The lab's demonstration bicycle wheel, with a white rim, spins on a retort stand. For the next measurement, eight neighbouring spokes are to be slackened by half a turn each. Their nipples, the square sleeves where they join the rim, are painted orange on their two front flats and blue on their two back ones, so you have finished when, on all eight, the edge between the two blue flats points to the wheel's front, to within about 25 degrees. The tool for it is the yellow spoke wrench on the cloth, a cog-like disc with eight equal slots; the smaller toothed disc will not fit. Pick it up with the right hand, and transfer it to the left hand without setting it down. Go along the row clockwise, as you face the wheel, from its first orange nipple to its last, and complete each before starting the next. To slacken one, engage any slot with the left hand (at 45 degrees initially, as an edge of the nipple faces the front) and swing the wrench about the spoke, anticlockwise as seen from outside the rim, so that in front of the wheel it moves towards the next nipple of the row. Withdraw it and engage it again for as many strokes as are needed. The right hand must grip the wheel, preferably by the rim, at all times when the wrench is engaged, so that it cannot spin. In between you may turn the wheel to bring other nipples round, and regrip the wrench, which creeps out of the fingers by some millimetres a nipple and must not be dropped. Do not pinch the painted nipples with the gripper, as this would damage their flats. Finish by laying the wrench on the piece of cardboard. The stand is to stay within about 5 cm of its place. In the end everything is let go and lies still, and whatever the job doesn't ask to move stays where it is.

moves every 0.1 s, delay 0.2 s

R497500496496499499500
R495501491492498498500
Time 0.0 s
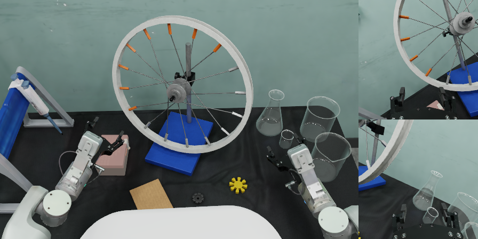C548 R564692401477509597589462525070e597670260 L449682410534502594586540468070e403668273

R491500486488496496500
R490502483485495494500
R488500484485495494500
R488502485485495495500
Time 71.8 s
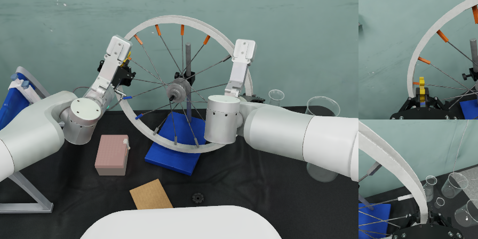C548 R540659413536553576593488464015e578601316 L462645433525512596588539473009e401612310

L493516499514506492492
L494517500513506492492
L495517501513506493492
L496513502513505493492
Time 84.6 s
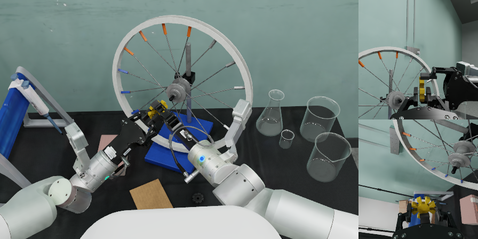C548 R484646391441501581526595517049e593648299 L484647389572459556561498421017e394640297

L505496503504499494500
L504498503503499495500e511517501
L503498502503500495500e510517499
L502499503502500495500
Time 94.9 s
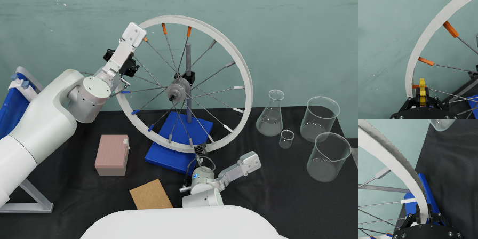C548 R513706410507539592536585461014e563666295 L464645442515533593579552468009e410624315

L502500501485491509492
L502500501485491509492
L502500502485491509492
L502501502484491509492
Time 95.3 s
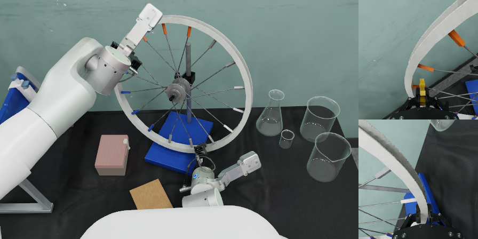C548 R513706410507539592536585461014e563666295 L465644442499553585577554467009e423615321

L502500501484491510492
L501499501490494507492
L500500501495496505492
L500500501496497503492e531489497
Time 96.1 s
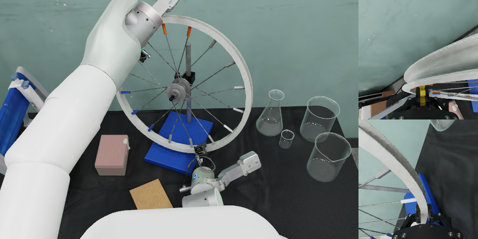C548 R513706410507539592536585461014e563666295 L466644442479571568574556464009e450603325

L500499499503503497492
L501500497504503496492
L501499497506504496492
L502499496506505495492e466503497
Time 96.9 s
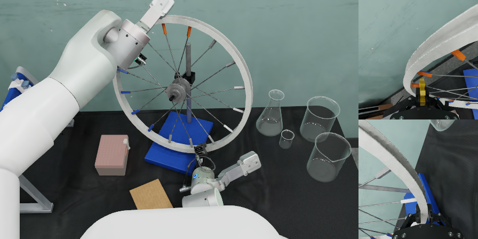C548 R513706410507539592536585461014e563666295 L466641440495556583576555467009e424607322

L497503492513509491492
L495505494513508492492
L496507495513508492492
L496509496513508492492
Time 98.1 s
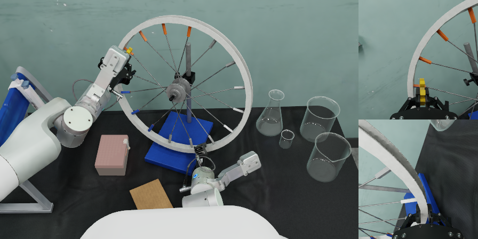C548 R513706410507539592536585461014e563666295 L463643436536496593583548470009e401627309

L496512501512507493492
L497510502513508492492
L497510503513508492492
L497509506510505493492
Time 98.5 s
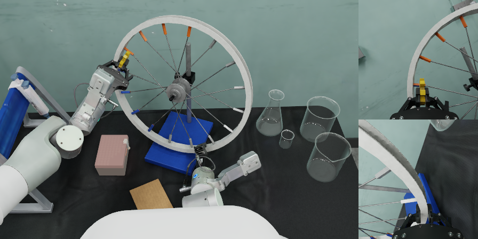C548 R513706410507539592536585461014e563666295 L462646436546474585584545468009e408636311

L499507506508504495492
L501503504504502497492
L499502502
hold
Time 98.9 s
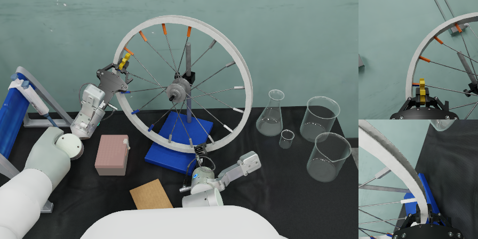C548 R513706410507539592536585461014e563666295 L462648438549461578585543468009e420643315

hold
hold
hold
L501501502
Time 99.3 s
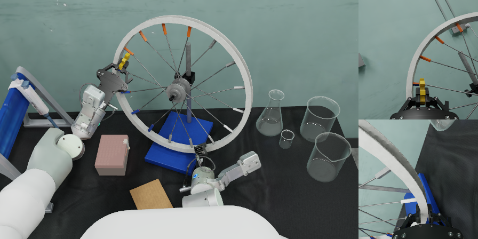C548 R513706410507539592536585461014e563666295 L462648438549461578585542468009e423643315

L502501504501500500492
L504499506
L504496507
L504495506500499501492
L504494506498498501492e491495500
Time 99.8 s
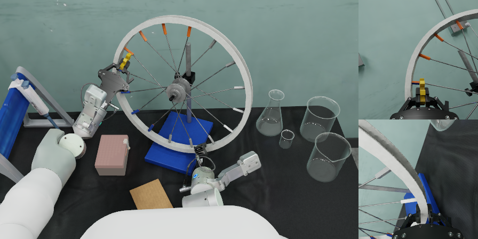C548 R513706410507539592536585462014e563666295 L462649440549461578585543468009e426643316

L503497502495498503492
L500498500493496504492
L500498498489494507492
L500498498487493509492
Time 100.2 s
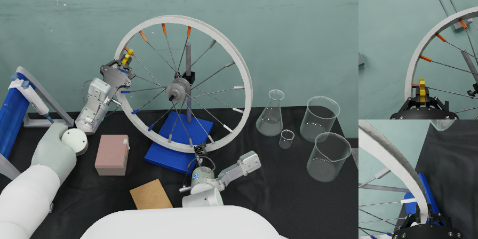C548 R513706410507539592536585462014e563666295 L463647442546467582585543469009e420640315

Re502496504 L501497497486493509492
Re502496504 L501497497486492509492
L501497498486492509492
L501497498486493509492
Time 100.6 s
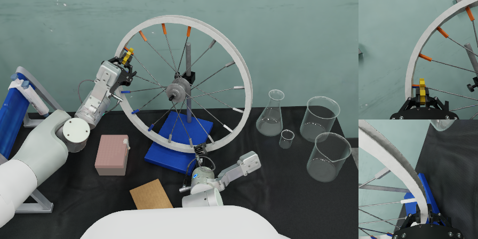C548 R513706410507539592536585462014e564666296 L464647441539490592583547470009e407632312

L501497499486492509492
L501497499486492509492
L502497499486492509492
L502498500486492509492
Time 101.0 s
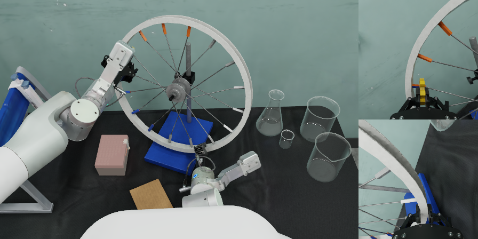C548 R513706410507539592536585462014e564665296 L464646441527514595581550469009e405624312

L502498500486492509492
L502498501486492508492
L502499501486492508492
L502499501486491509492
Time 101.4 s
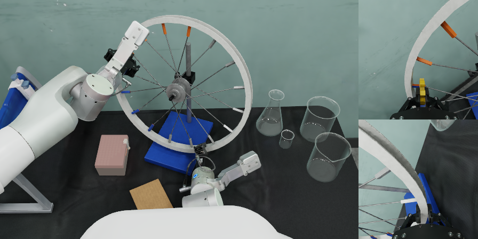C548 R513706410507539592536585462014e564665296 L465645441514535593579552468009e410617316

L502499501485491509492
L502499502485492509492
L501499502485492509492
L501500502486491509492
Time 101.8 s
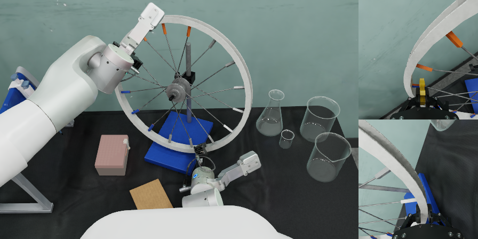C548 R513706410507539592536585462014e564665296 L465644441498555584577555466009e423610322

L501500501488492507492
L501500501491494506492
L500499500498499502492
L499499498505502498492
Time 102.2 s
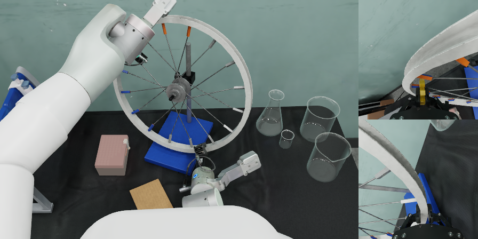C548 R513706410507539592536585462014e564665296 L466644442484568572575555464009e436604325

L499497495510506494492
L501497492512508492492e447504491
L500497490513509491492e448504487
Re501496504 L496496490514509492492
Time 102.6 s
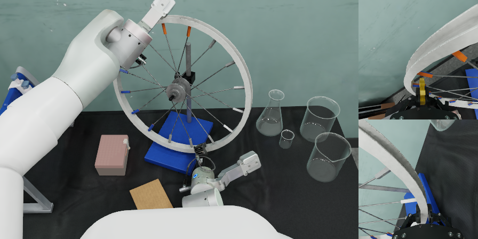C548 R513706410507539592536585462014e564665296 L466643440493559580577555466009e427606323

R504498499499499497490e507494505 L495501491514509491492
R508495498498499495490 L495506492514508490492
R511493497497498493490 L494509494514508489492
R513492497496497491490 L493511495514508489492
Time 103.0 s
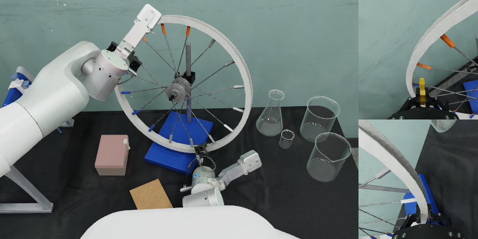C548 R515705410508540591539583461014e567663298 L465641438509540591579553468009e410610316

R515490497496497490490 L492512496514507490492
R516488496496497490490 L493514496513507490492
R517487497496497489490 L494514497513507490492
R516486497495497489490 L493515498514507490492
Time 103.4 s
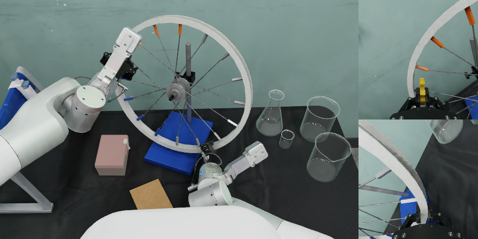C548 R520702409510543590551575458014e573659300 L463643436524517596583548471009e402619311

R515486498495497489490 L493515499514507490492
R514486498496497490490 L493516499513506490492
R509491499498497494490 L496512500507503494492
R507492499498498495490 L498511500507503495492
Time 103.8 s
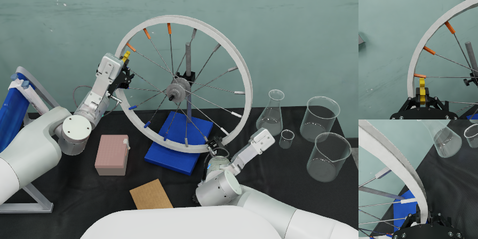C548 R526696408514547587563563456014e579653303 L461647436535491593586542472009e401627309

R508492499498498494490 L499504500510505493492
R507492499498498494490 L497510500508504494492
R506493500498499495490 L497508501508503494492
R505494500498499496490 L499506501510504493492
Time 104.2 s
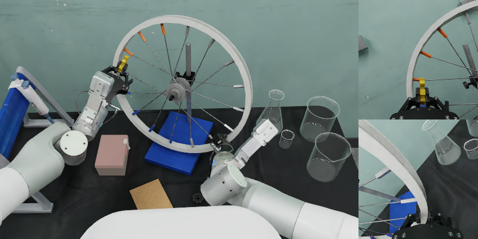C548 R529693408515548586569557456014e582649304 L460650435538479590588539472009e406634310

R505494500498499496490 L499508502510504493492
R504496500499499497490 L498507502506502496492
R502498500 L499505502505502496492
L499502503508503494492
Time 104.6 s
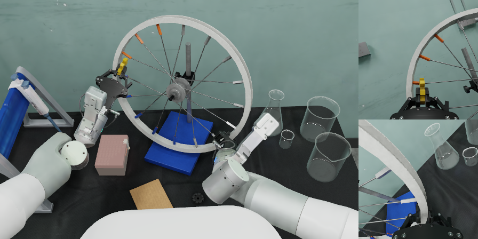C548 R530691407516549585572553456014e583647305 L460652436540465585589535472009e415641313

L500504502505502497492
L500504501
hold
hold
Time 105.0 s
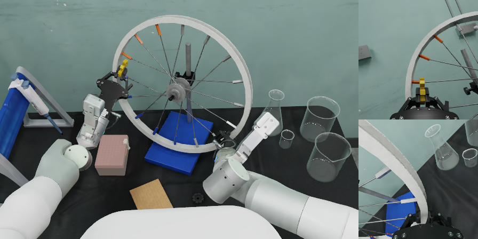C548 R530691408516549586573553456014e583647305 L460653437541458581590533471009e424646314

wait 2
L501498503500500499492
L502496507
L504495508
L504495507
L503496506499499500492
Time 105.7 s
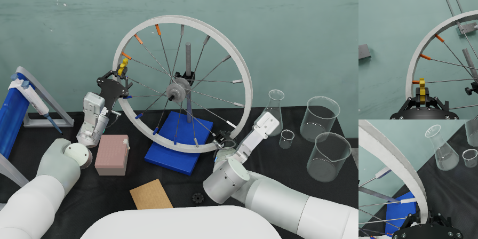C548 R530691408516549586573553456014e583647305 L460653439541458581590532471009e426646315

L503496505498498501492
L502498502495498503492
L503499499492497504492
L502498498488496507492
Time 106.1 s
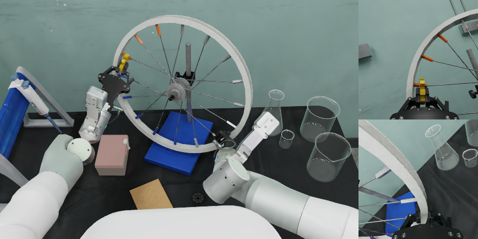C548 R530691408516549586573553456014e583647305 L461651441539461584591532473009e424643315

L502498498485495509492
L502498497484494510492
L502497497484493510492
L502498498484494509492
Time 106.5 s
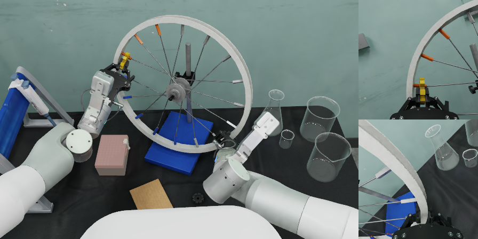C548 R530691408516549586573553456014e583647305 L461650441534482592589536473009e410634313

L502498498484494509492e489482498
L503498498484493509492
L503498498484493509492
L503498499484494509492
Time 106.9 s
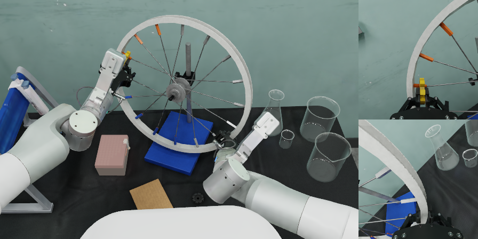C548 R530691408516549586573553456014e583647305 L461649441525508596588540474009e405625312

L503498500483494509492
L503498500483493510492
L503498500484493510492
L503499500484493509492
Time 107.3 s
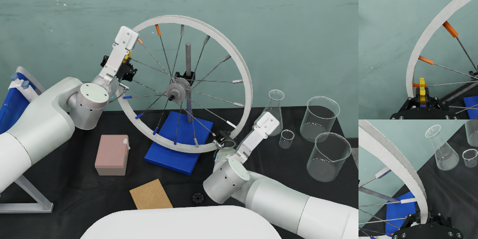C548 R530691408516549586573553456014e583647305 L462648441513534593585544472009e408618315

L503499501484493509492
L503500501484494509492
L503500501484494510492
L503500502483493510492
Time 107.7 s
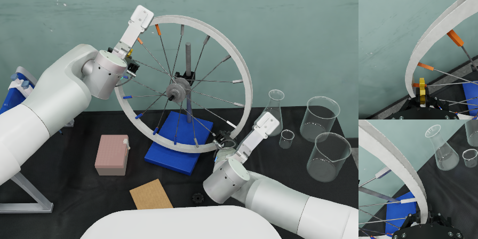C548 R530691408516549586573553456014e583647305 L463647441499555584583547470009e421610321

L503500501483492510492
L501500501489494507492
L500499500494497504492
L499500501495498503492
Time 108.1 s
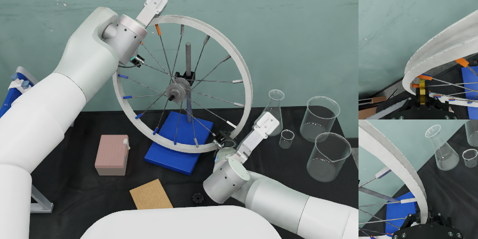C548 R530691408516549586573553456014e583647305 L464647442486571569580549466009e440603325

L499500501495497504492
L499499500499498502492
L498498499503500500492e478495501
L498499498504502498492e466494501
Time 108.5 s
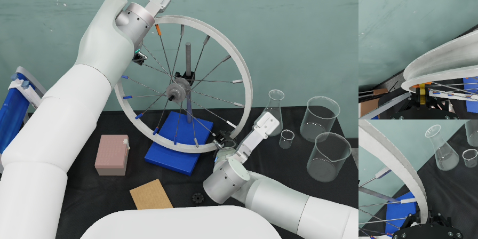C548 R530691408516549586573553456014e583647305 L464647442482574565580550466009e449602325

L498499498504503499492
L498497496508504496492
L499495493512505493492
L499496490514507491492
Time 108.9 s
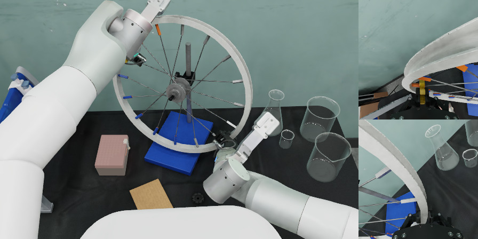C548 R530691408516549586573553456014e583647305 L464646441487569572580550467009e436602324

L500499489515508491492
L497503490515507492492e453511484
L496506490514507492492e461511484
L495508492514507493492
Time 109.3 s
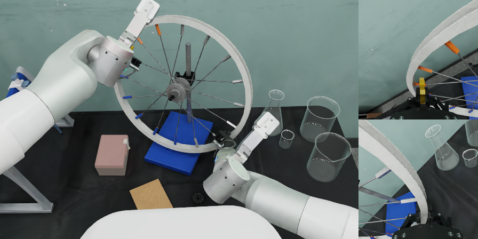C548 R530691408516549586573553456014e583647305 L464643438502551586583547471009e416606319

L494510495514507492492
L495512495513507492492
L494513495513506493492
L495512496513506493492
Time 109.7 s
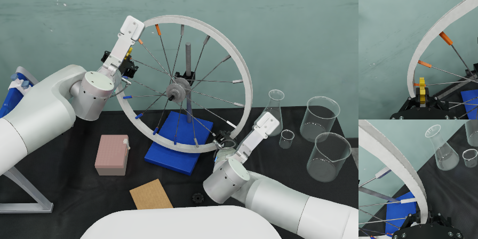C548 R530691408516549586573553456014e583647305 L462644437516530594585544472009e405612313

L495513497513506492492
L495514498513506492492
L494515498513506492492
L494514499514506492492
